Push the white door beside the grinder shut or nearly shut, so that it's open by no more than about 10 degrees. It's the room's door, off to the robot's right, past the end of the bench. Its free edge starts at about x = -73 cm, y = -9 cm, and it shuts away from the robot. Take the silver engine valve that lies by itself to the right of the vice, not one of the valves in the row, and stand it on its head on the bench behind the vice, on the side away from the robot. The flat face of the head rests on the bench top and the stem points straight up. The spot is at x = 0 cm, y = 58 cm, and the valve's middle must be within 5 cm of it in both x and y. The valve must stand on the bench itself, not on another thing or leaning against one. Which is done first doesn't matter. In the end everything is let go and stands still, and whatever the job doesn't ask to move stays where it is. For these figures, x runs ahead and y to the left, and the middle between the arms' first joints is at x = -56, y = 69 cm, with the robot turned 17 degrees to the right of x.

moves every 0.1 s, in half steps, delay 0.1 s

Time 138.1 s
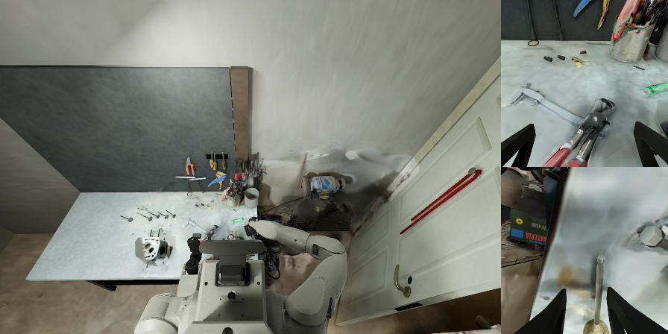C549 R500832402493598520406501466036e594753337 L426800383502537593600498499089e431787224

R497504510
R496502504
R494500501
R494500501
R496500500
R496500500
hold
R490500501
R486500502
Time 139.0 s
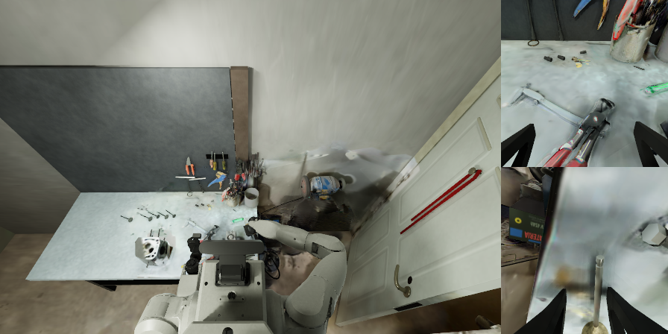C549 R499833403493598520406501465036e594751339 L426800383502537593600498499089e431787224

R484500500500500502486
R486500500500500502486e492488517
R494500499500502500472e496486516
R498502498498500500480
R496502498498500500493
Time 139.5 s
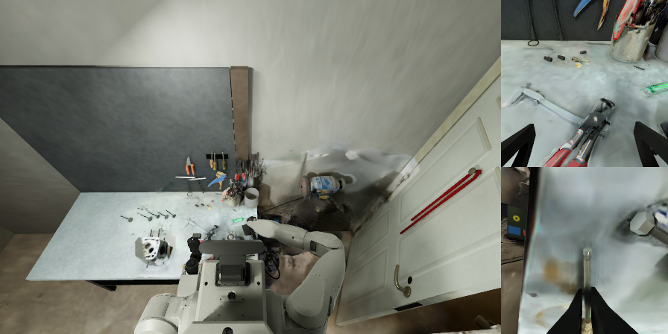C549 R497833403493597521406501466007e592750341 L426800383502537593600498499089e431787224

hold
hold
hold
R502480500
R500462500
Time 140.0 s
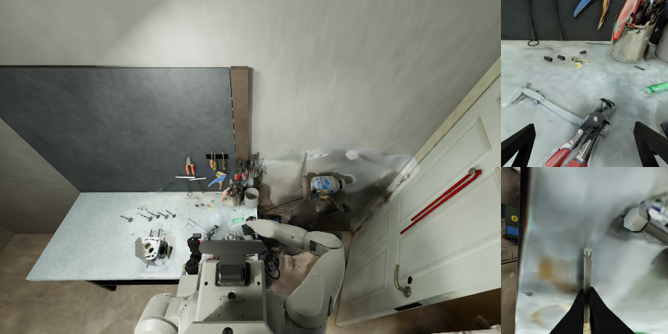C549 R496833403493598520406500466005e591749342 L426800383502537593600498499089e431787224

R494440503486518497496
R489424511473536493496
R481420528462552494496
R467428527454560497496e438476556
R462446518447566502496e439480548
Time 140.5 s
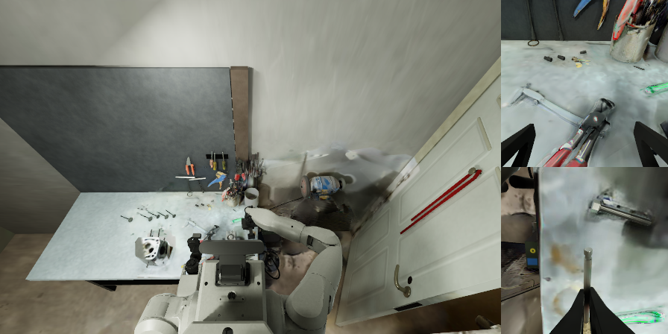C549 R497822402500600501401500488005e588747346 L426800383502537593600498499089e431787224

R465452522443570506496
R463460528446570514496
R463472528450568519496
R464488516453566525496e486510498
R463500508455564529496e500520486
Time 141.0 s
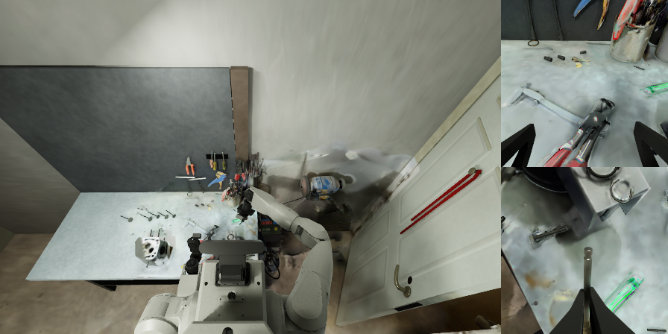C549 R484808408472586458415497552005e575747353 L426800383502537593600498499089e431787224

R473506511460564534496
R472506515464566538496
R479516508469562541496
R491524493481536526496
R491528489483534524496
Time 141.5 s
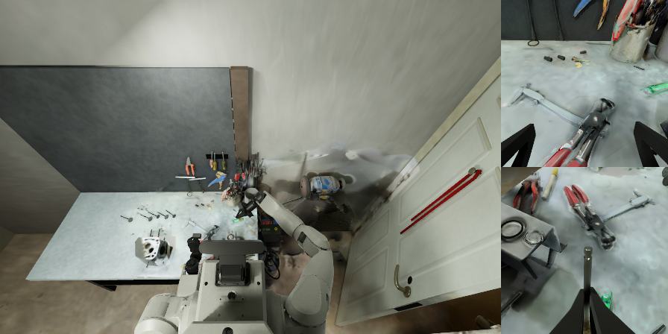C549 R475805413426557463453496588005e577755346 L426800383502537593600498499089e431787224

R488512497488528521496
R486504502491534527496
R490504501495528524496
R486506498493534529496
R489518491493528523496
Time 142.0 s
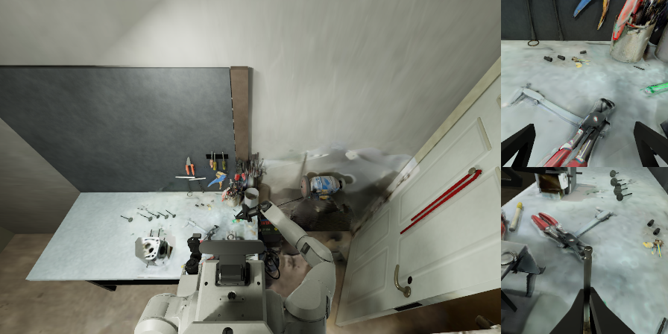C549 R472808415407534486484498599005e580766333 L426800383502537593600498499089e431787224

R487526487495532530496
R487524493498540536496e484558422
R489526493499530528496
R489536487498516514496
R485522488499504506496
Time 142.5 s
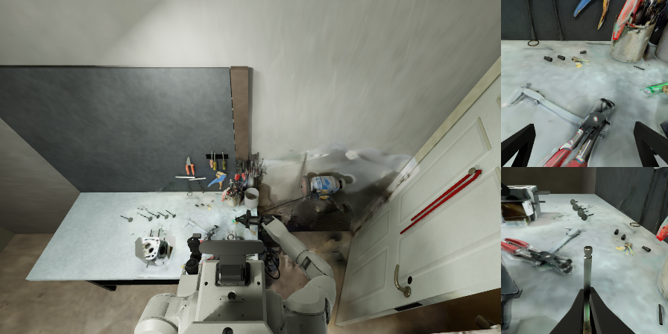C549 R472815414401512512512500599005e580776319 L426800383502537593600498499089e431787224

R492498499
R501486508
R501488508
R500492504
R500492504
